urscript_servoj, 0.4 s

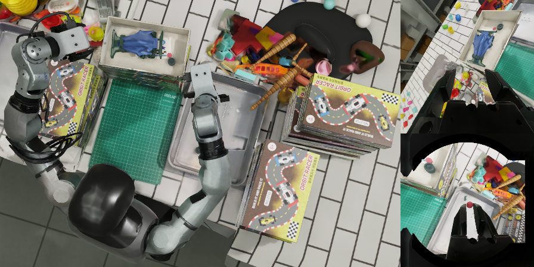R joints -117 -40 54 38 82 83 -2, 404 -67 178, 55 20 -81, 52 -85 13, 12. L joints -124 77 -67 28 -21 49 -80, 368 247 276, 63 -29 -72, -70 -61 -37, 54. Camera 143 -160 1256, 13 5 -99, 41 -91 0
servoj([-2.0352, -0.7064, 0.9383, 0.6591, 1.4371, 1.4485, -0.0312]) # right
rq_move(218) # right
servoj([-2.1686, 1.3397, -1.1739, 0.4937, -0.3648, 0.8517, -1.3913]) # left
rq_move(85) # left

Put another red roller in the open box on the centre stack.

servoj([-2.1030, -0.4778, 0.7740, 0.8598, 1.7659, 1.2966, -0.6237]) # right
rq_move(255) # right
